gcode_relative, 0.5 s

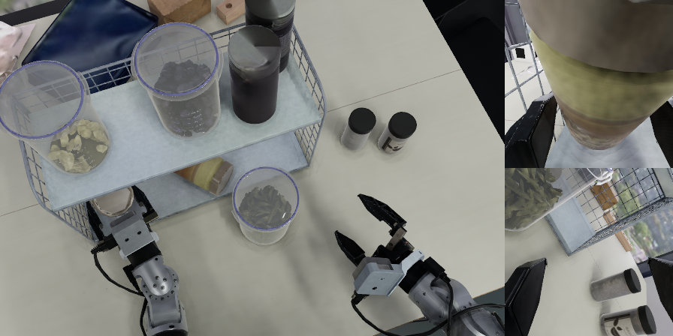R 254 -195 114, 91 35 -22, 38 -47 80, 75. L 427 149 72, 97 24 8, 25 -96 -10, 62. Camera 128 7 846, 32 -11 -94, -32 -95 0

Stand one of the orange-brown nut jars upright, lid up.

T1 G91 G1 X0.0 Y0.0 Z0.0 A0.0 B0.0 C0.0 S75.9
T2 G91 G1 X32.1 Y3.3 Z-3.9 A-8.9 B22.4 C-0.7 S47.6
